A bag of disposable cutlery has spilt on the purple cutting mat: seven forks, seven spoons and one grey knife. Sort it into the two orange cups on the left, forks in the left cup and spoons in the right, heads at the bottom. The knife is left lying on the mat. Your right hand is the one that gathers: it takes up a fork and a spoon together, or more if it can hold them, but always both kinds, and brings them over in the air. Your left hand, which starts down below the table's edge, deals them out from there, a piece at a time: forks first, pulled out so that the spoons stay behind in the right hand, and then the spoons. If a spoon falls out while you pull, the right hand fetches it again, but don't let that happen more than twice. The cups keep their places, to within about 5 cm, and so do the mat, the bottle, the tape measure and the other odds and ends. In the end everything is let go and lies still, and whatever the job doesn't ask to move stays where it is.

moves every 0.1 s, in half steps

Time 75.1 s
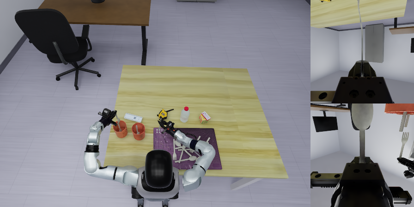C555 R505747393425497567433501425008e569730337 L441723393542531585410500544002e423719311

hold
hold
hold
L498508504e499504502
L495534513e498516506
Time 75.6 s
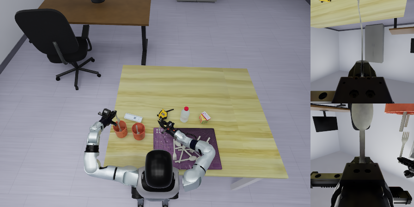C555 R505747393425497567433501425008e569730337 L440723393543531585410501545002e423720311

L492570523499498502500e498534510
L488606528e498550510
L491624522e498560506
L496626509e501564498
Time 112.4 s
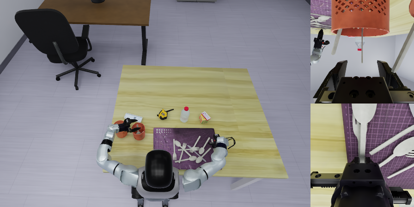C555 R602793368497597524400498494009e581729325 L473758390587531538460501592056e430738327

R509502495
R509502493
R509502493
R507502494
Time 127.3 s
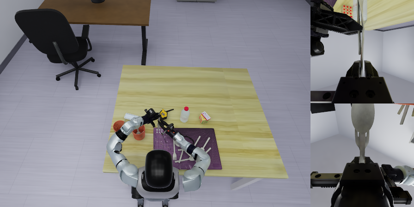C555 R505746393427476564433502426008e567748332 L508733395580531552445500584005e442732341

L499502502500500500493
hold
hold
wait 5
L492490509e501490503
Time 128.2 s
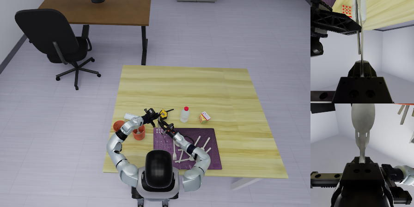C555 R505746393428476565433502426008e567748332 L507733395580531552445501584003e442731341

L472468529e504470506
L454444546e506450507
R500506500 L447440549504494502499e504452506
R502516501495502496492 L452456542506488501499e500470500
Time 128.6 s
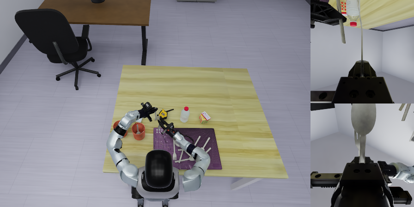C555 R505745393428474564433502426008e566747332 L501726401580531552445501584002e443726343

R503514499 L480484511
R501504498 L498496499
L501496498
L501494498
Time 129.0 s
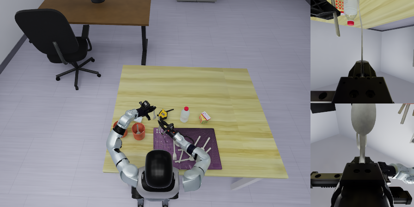C555 R505746393428476565433502426008e567747332 L500725402579531552445501583002e443725343

L501494498
L501496498
hold
hold
L488500502501496498500e493502495
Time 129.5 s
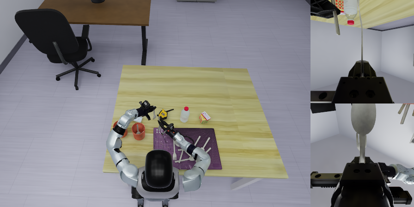C555 R505746393428476565433502426008e567747332 L500725402579531553445501583002e442725342

L456504507498490495500e478508484
L413506511495480487500e459514468
L373504507494470482500e443518450
L347502496496464483500e436514431
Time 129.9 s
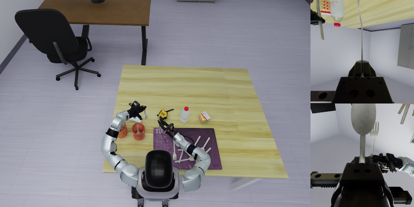C555 R505746393428476565433502426008e567747332 L481728404571530564431506572002e435726335

L338494481499462487500e437504419
L342484467503462493500e444490411
L360476456504466500500e457478412
L388468452506472507500e469468419
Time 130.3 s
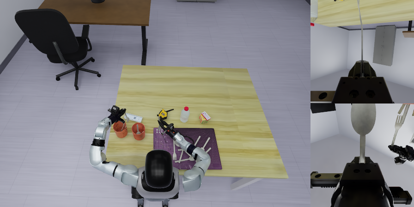C555 R505746393428476565433502426008e567747332 L450728399551531580415507552002e425724320

L421464456507478509500e483464434
L448468465505486509500e491468449
L474478478504492506500e497478471
L491484490e499490487
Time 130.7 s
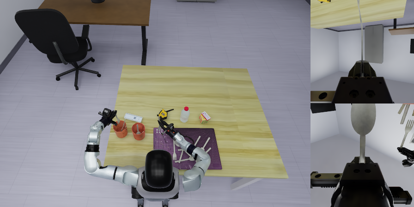C555 R505746393428476565433502426008e567747332 L441723393542531585410500544002e423719312

L500494496
hold
L496502498
L496504498
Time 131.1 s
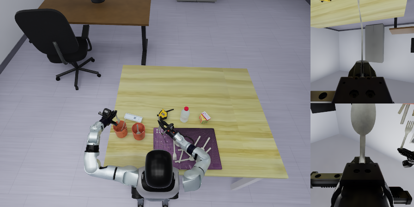C555 R505746393428476565433502426008e567747332 L441722393542531585410500544002e423719311

hold
hold
hold
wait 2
L498510504e498504504
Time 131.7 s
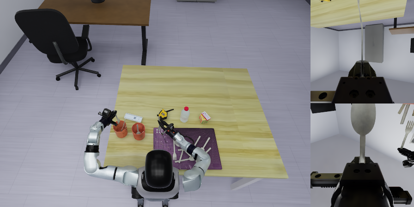C555 R505746393428476565433502426008e567747332 L441723393542531585410500544002e423720311

L496536514e499518508
L492570525e497534512
L488602528e497550512
L491624522500498504500e498560506
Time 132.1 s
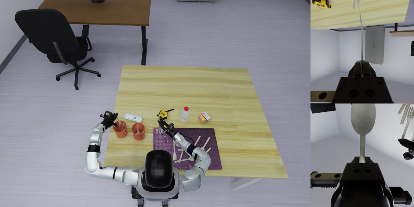C555 R505746393428476565433502426008e567747332 L440737396543531585410502545002e423726312

L493628510e501564498
L501618498e503560493
L504594491505502504500e505548489
L506558492506504502500e503532493
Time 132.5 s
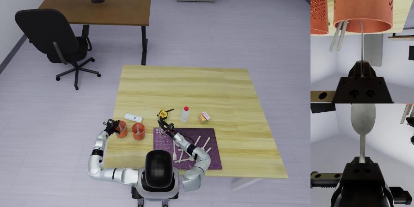C555 R505746393428476565433502426008e567747332 L440757395542531585410502543002e423735310

L504526495e502516496
L503510499
L503506499
L504506500
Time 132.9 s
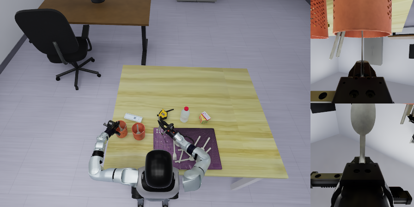C555 R505746393428476565433502426008e567747332 L439759395542530586410501543002e423737310

L504504500
L504506500
L504504500
hold
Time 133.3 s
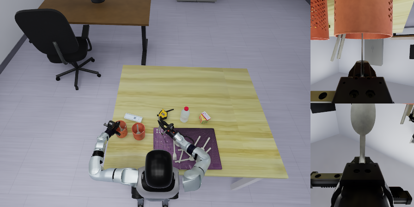C555 R505746393428476565433502426008e567747332 L440759395542531585410501544002e423737310

hold
hold
L500500500500500500540
L500500500500500500540
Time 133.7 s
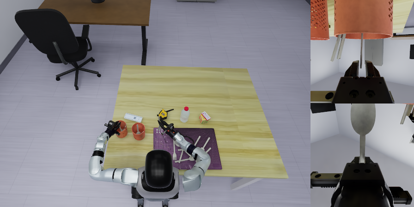C555 R505746393428476565433502426008e567747332 L440759395542531585410501544021e423737310

L500500500500500500540
L500500500500500500525
L500500500500500500512
hold
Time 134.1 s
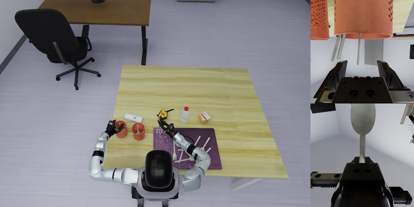C555 R505746393428476565433502426008e567747332 L440759395542531585410501544055e423737310

hold
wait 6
L510498502e501500503
L535490510501504494500e503504512
L573482518499512487500e509510525
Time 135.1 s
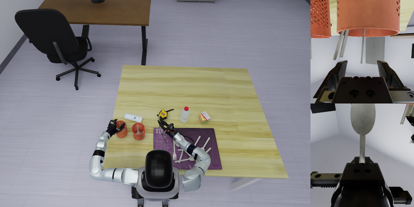C555 R505746393428476565433502426008e567747332 L444758396545529585411501546056e424738312

L609472520496520483500e515516541
L641464517494528484500e521514552
L663456504492536488500e525508563
L676454486493540495500e532500568
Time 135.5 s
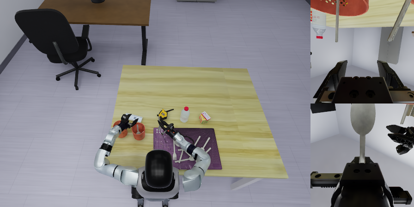C555 R505746393428476565433502426008e567747332 L470748400562524575422509562056e428740322

L673456467494544504500e535494567
L660462451499542513500e537488561
L632470445501538518500e534482554
L601482447501530518500e528482540
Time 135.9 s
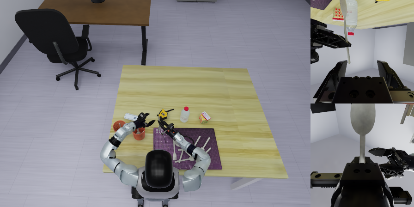C555 R505746393428476565433502426008e567747332 L497740393577527558439503579056e434738332

L563492464501520513500e519488526
L530502480499510508500e510494513
L510504491
L504500495
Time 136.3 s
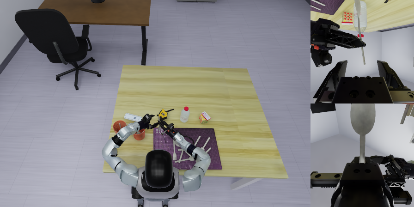C555 R505746393428476565433502426008e567747332 L502739389579531553444500583056e436736335

L503498497
L503498497
L503498497
hold
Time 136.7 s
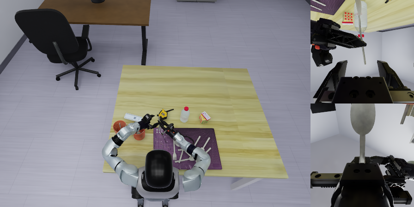C555 R505746393428476565433502426008e567747332 L502739389579531553445500583056e436736335

hold
hold
hold
L513506510e511504509
L537518526e533512525
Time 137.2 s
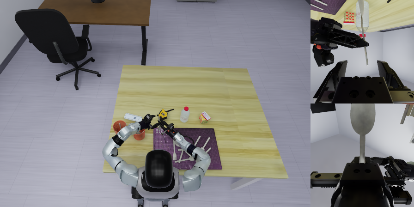C555 R505746393428476565433502426008e567747332 L505739389580531551446501584056e437737336

L543526536e539514530
L522520531e525508517
L501510518
L494502508
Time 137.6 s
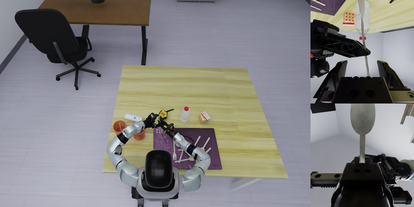C555 R505746393428476565433502426008e567747332 L509743392580531551446501584056e441738340

L498500506
L498498504
L498498504
hold
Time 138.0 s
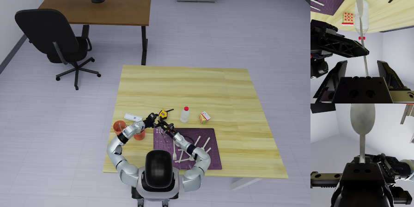C555 R505746393428476565433502426008e567747332 L509743393579531552445501583056e441738340

hold
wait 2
L500500500500500500460
L500500500500500500460
L500500500500500500460
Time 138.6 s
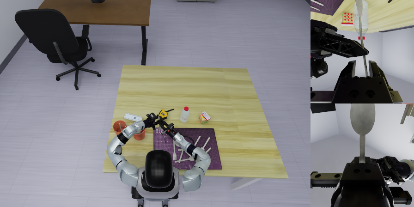C555 R505746393428476565433502426008e567747332 L509743394579531553444500583016e441738340

L500500500500500500477
L502500494498504499493
L502500494
L502500494
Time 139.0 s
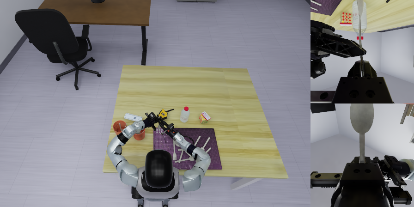C555 R505746393428476565433502426008e567747332 L509742394579531553444500583003e441738340

L502500496
hold
hold
hold
hold
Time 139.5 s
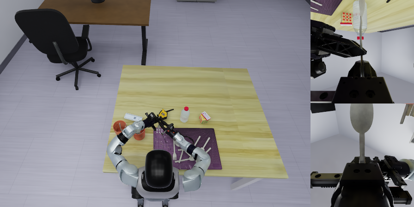C555 R505746393428476565433502426008e567747332 L509742394579531553444500583003e441738340

R501502503500500500522
R501502503500500500522
R502500501500500500516
R496498498 L497500507
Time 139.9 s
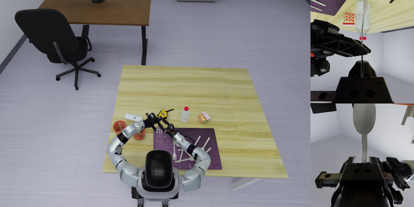C555 R505746394428476565432502426029e567747332 L509743392580531551446501584002e441738340

R497498497 L498500506
L498500506
hold
R518508477504496495500
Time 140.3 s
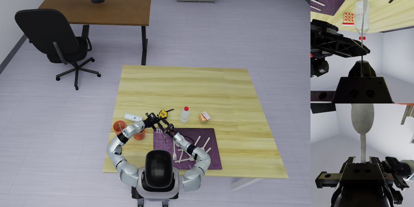C555 R505746393428476565433502426029e567747332 L509743393580531551446501584002e441738340

R538516457509494489500
R531514459509494489500
R508510466514488482500
R495510476520484474500
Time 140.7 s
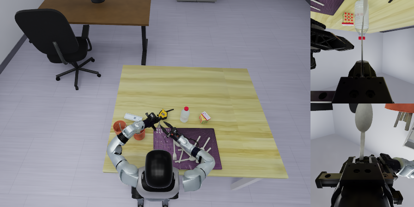C555 R510748388425478562435509424029e572747328 L509743393580531552445501584002e441738340

R500518478524484464500
R503520482525484463500
R508526482524484460500
R508528482522484459500
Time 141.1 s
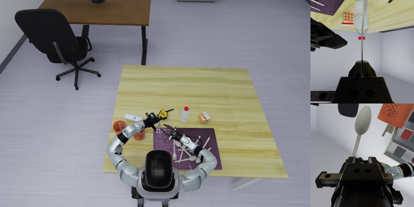C555 R510751384415487550448532421029e574744328 L509743393580531552445501584002e441738340

R513534484520484458500
R516536483517482460500
R522540485515484459500
R526540485514484456500
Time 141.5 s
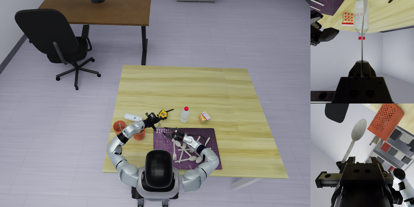C555 R512757380408505539470553421029e576740328 L509743393580531552445501584002e441738340

R531544487514484456500
R536546487513484455500
R542548488510486456500
R546546489508486456500
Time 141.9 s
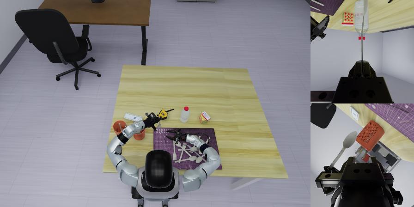C555 R517765377408527530494564423029e578737327 L509743393580531552445501584001e441738340

R552546490508486456500
R559546490506488455500
R566546489504490454500
R569546490503490453500
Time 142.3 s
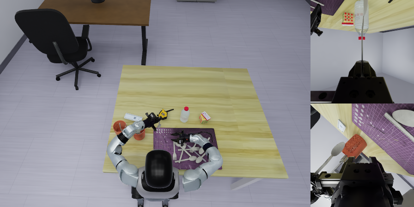C555 R526772374416549523518565426029e579733327 L509743393580531552445501584001e441738340

R576544491503490453500
R580542491501490452500
R585536489498492454500
R588534487496492453500
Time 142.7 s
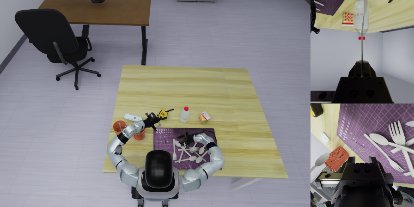C555 R538779372431570518540557429029e580730326 L509743393580531552445501584001e441738340

R564522493498496469500
R567520491498498469500
R576520489495498465500
R569516492495500470500
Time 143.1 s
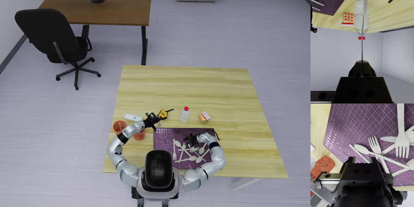C555 R549783370445582514553547429029e581728325 L509743393580531552445501584001e441738340

R570514489495500470500
R582516487495500465500
R575512488495500470500
R575516486494500469500
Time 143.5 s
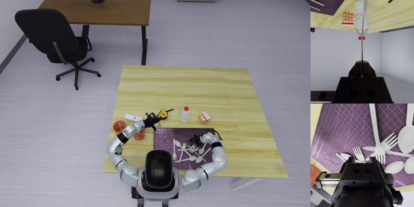C555 R559785368460591510562535430029e582727324 L509743393580531552445501584001e441738340

R583516483493502466500
R579514484494502467500
R581512483493502466500
R582512481490502467500
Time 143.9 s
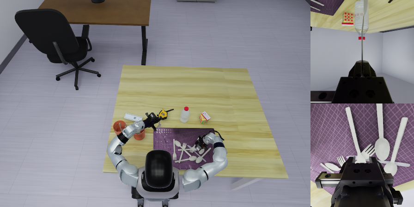C555 R571788365476597506568521429029e582726324 L509743393580531552445501584001e441738340

R582510481492504468500
R556506487493504480500
R545504487494502482500
R547502487496504483500
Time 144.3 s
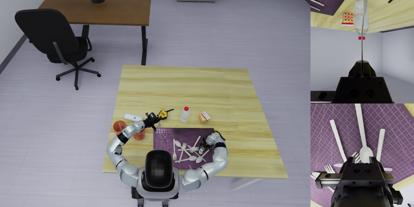C555 R579789363488599503570510429029e582726324 L509743393580531552445501584001e441738340

R545500487496504483500
R542500488496504485500
R536500492497504488500
R534500491497504488500
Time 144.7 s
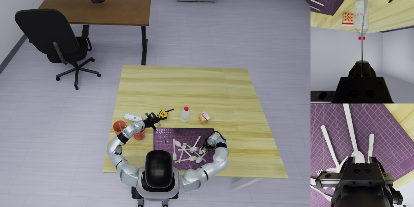C555 R584789361494600501570505429029e582725323 L509743393580531552445501584001e441738340

R530500491496504490500
R529500493496504490500
R532500492498504490500
R525500493499504491500
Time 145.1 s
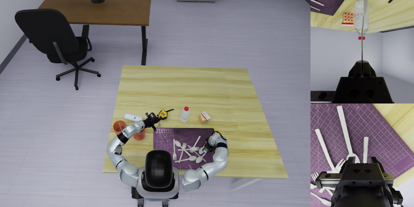C555 R587789360499600499570500429029e582725323 L509743393580531552445501584001e441738340

R518500494499504493500
R515500496500504496500
R514498497
R512498498
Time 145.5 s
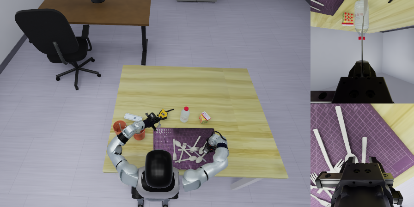C555 R587789360500600499570499429029e582725323 L509743393580531552445501584001e441738340

R514498497
R510500498
R507500499
R504500500
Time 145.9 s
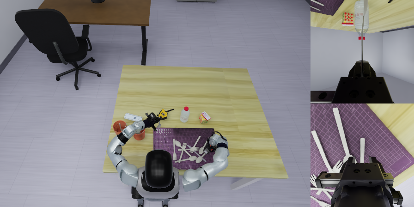C555 R589789360501600499569498428029e582725323 L509743393580531552445501584001e441738340

hold
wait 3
L498498499e498500499
L490494502501502503500e496492498
L481488505500506504500e490480498
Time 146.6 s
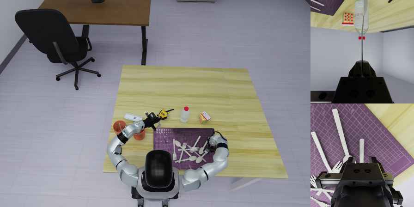C555 R589789360501600499569498428029e582725323 L508742393580531551446500584001e441737340

L467480510499508506500e486468498
L456476512497508507500e483460495
L446466510497510507500e482454492
L437458506497510507500e479450487
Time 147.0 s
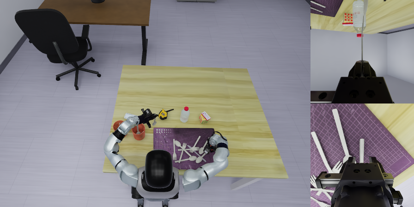C555 R589789360501600499569498428029e582725323 L501736395581535546451498587001e438729339

L428448502496510505500e479450482
L422440495496508500500e481450479
L420436488496508498500e481452474
L422434480495508496500e481456472
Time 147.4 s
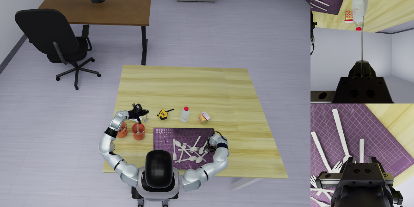C555 R589789360501600499569498428029e582725323 L488723394584536541456498590001e435720335

L427434473498506495500e483462473
L430440470497506492500e486468472
L441450470497504492500e489476476
L454462476499504493500e491482481
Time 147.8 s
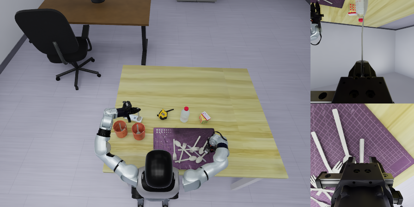C555 R589789360501600499569498428029e582725323 L477712389587532538460499592001e432714331

L470480483e495490487
L483492493e496496494
L492500499
L495502502
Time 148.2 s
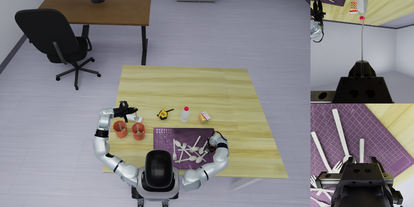C555 R589789360501600499569498428029e582725323 L474709387587531538461499592001e432713330

hold
hold
hold
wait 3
L499508502e498504499
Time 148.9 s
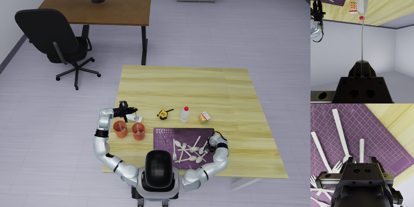C555 R589789360501600499569498428029e582725323 L474710387587531538460500592001e432714330

L497530512e498514504
L497560523498500504500e497528507
L498586530e497542507
L498604530504500506500e493552506
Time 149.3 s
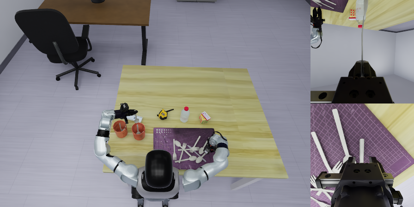C555 R589789360501600499569498428029e582725323 L473723391587533537460503592002e431719331

L497616523507500505500e494560499
L499616513508502501500e492564494
L499612502509502499500e492564488
L501600492510502498500e494558482
